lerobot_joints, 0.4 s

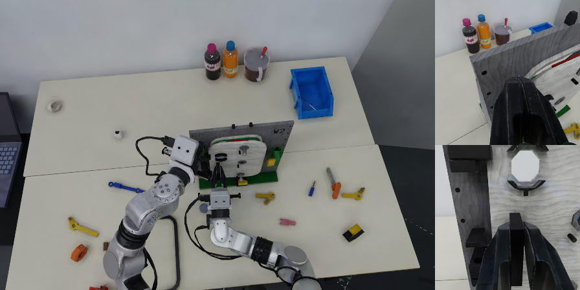R joints -56 -11 61 17 40 -7 -67, 414 11 176, 99 -3 13, -3 -100 -1, 10. L joints -88 44 -25 12 -86 65 25, 431 50 308, 82 -45 -36, -48 -88 0, 0. Camera 79 22 1017, 44 -2 -90, -8 -100 -2
{"right_j1.pos": -56.4, "right_j2.pos": -11.2, "right_j3.pos": 61.3, "right_j4.pos": 16.7, "right_j5.pos": 39.5, "right_j6.pos": -6.9, "right_j7.pos": -67.0, "right_grip.pos": 12, "left_j1.pos": -88.0, "left_j2.pos": 44.2, "left_j3.pos": -25.3, "left_j4.pos": 12.2, "left_j5.pos": -86.3, "left_j6.pos": 65.4, "left_j7.pos": 24.8, "left_grip.pos": 0}

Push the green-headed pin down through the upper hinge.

{"right_j1.pos": -56.4, "right_j2.pos": -11.2, "right_j3.pos": 61.3, "right_j4.pos": 16.7, "right_j5.pos": 39.5, "right_j6.pos": -6.9, "right_j7.pos": -67.0, "right_grip.pos": 0, "left_j1.pos": -83.4, "left_j2.pos": 44.4, "left_j3.pos": -25.6, "left_j4.pos": 8.8, "left_j5.pos": -84.9, "left_j6.pos": 62.7, "left_j7.pos": 24.6, "left_grip.pos": 0}
